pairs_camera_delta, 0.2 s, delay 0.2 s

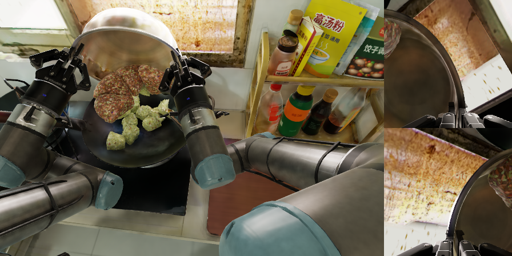R -37 -177 571, -28 -88 38, -91 37 18, 8. L -267 -186 545, 28 -89 36, -84 -41 -36, 8. Camera 762, -6 -57 -82

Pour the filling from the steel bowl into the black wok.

R: position x=+2 y=+24 z=-18 rotation rx=+8.9 ry=-0.1 rz=-0.1 grip=-8 | L: position x=+3 y=+29 z=-18 rotation rx=+9.0 ry=-0.2 rz=+0.2 grip=-8
